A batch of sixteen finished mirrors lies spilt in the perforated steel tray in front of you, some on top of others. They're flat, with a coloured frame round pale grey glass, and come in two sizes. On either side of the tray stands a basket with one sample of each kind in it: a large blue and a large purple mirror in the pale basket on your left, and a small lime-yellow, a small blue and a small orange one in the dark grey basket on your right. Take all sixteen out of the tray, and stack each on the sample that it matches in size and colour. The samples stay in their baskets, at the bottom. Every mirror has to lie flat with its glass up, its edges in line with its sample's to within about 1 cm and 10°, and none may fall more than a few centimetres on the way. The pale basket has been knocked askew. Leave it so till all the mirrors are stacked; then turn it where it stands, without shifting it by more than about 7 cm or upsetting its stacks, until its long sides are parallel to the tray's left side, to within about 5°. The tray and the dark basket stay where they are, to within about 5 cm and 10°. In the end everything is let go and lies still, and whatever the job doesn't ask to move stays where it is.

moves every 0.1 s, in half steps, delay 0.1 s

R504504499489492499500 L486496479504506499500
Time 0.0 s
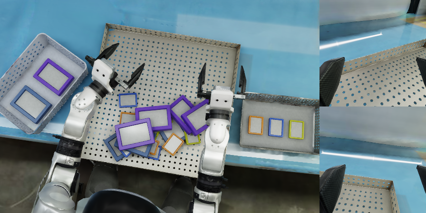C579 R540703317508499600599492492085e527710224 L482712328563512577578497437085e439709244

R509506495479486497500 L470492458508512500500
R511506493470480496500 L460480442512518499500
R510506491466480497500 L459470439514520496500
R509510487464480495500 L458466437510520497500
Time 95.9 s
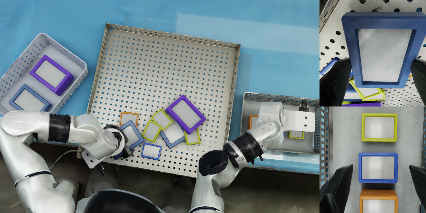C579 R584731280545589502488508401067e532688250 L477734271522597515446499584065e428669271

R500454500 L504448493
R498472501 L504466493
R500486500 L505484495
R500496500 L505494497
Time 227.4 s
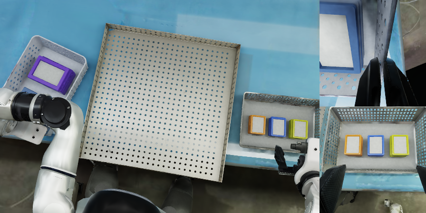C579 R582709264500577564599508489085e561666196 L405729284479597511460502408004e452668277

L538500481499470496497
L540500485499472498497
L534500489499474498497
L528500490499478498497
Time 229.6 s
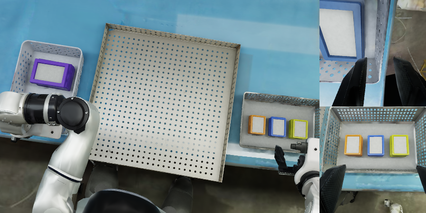C579 R582709264500577564599508489085e561666196 L415719281479598506484503401030e461660276

L494488493
L498500492
L499500496
hold
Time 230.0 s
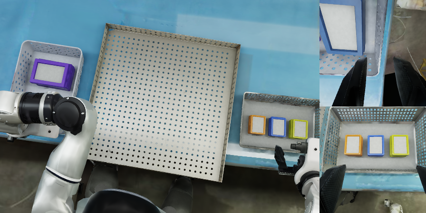C579 R582709264500577564599508489085e561666196 L414717280478598505484502401030e461655276

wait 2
L500482500500500500509
L500464500500500500509
L498444499500500500528
L495438497498500501524
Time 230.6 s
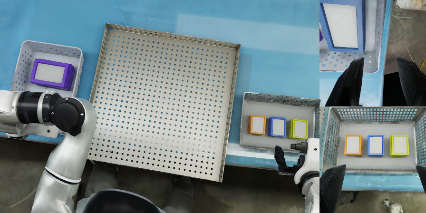C579 R582709264500577564599508489085e561666196 L415712280479598506484502401049e461651275

L495440497498500501535
L496444499499500502525e497448480
L498466499499500502513e498464486
L496486499
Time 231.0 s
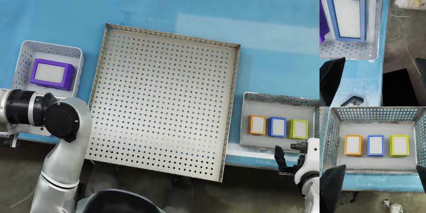C579 R582709264500577564599508489085e561666196 L415703280479598505484502401084e460644273

L496500499
hold
hold
hold
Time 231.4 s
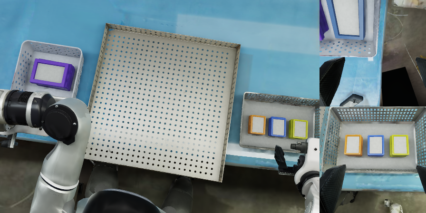C579 R582709264500577564599508489085e561666196 L414703279478598504484501401084e460643272

hold
hold
hold
hold
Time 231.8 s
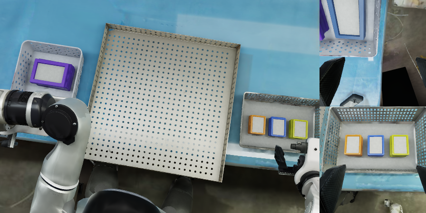C579 R582709264500577564599508489085e561666196 L414703280478598505484501401084e460643272

hold
hold
hold
hold
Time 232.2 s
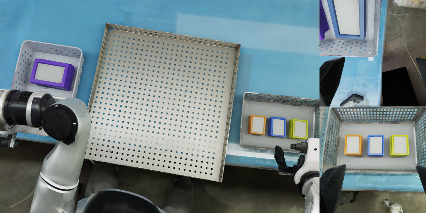C579 R582709264500577564599508489085e561666196 L414703280478597505484501401084e460643272

hold
hold
hold
hold
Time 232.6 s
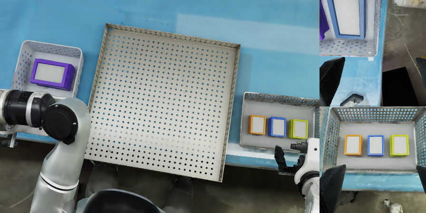C579 R582709264500577564599508489085e561666196 L414703280478597505484501401084e460643272

done
